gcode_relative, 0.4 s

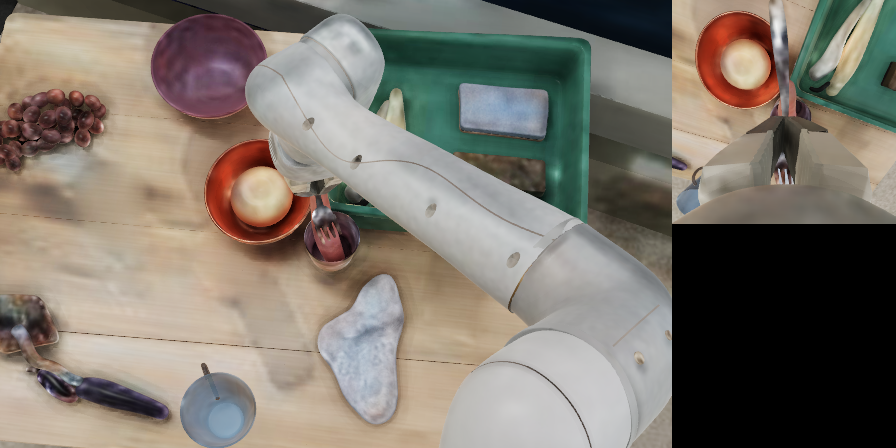R 623 17 176, 0 0 -100, 31 -95 0, 6. Camera 217 -39 1242, 32 2 -95, 8 -100 0

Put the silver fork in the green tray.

G91 G1 X73.9 Y-84.4 Z-17.5 A0.2 B0.0 C-10.8 S0.0
